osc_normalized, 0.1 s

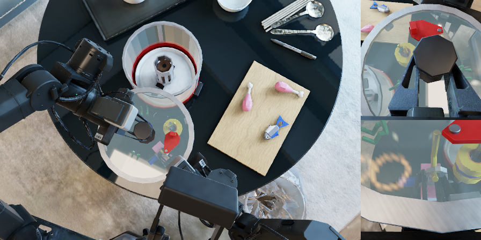R 269 69 199, 42 82 -39, 89 -46 -1, 10. L 292 118 293, -7 -82 -57, -100 9 1, 26. Camera 239 19 960, 15 6 -99, 34 -94 0

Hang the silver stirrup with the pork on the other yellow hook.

[-0.001, -0.001, -0.007, -0.003, 0.001, -0.009, 0.53, 0.000, 0.000, 0.000, 0.000, 0.000, 0.000, 1.00]
